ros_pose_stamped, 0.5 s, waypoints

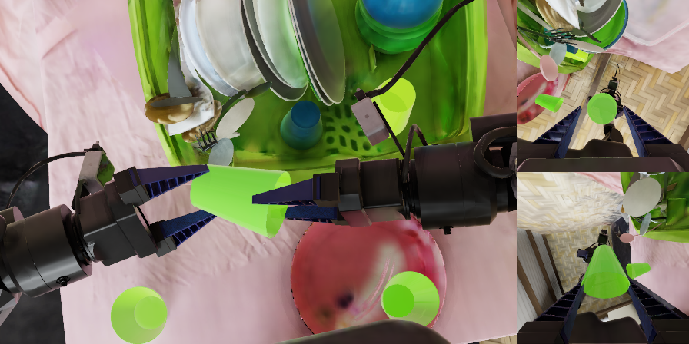R 270 -31 274, 21 94 -27, -13 -25 -96, 77. L 304 35 255, 21 -98 -3, 42 6 91, 83. Camera 182 1 974, 18 -4 -98, -21 -98 0
right_pose: {position: {x: 0.2698, y: -0.0312, z: 0.2743}, orientation: {x: -0.789, y: 0.115, z: -0.042, w: 0.602}}
right_gripper: {position: 0.0766}
left_pose: {position: {x: 0.3042, y: 0.0348, z: 0.2548}, orientation: {x: 0.681, y: 0.228, z: -0.079, w: 0.692}}
left_gripper: {position: 0.0832}

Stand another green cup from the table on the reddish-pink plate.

right_pose: {position: {x: 0.2564, y: -0.0778, z: 0.2610}, orientation: {x: -0.834, y: 0.150, z: -0.016, w: 0.530}}
right_gripper: {position: 0.0361}
left_pose: {position: {x: 0.2915, y: 0.0968, z: 0.2335}, orientation: {x: 0.738, y: 0.292, z: -0.110, w: 0.598}}
left_gripper: {position: 0.0853}
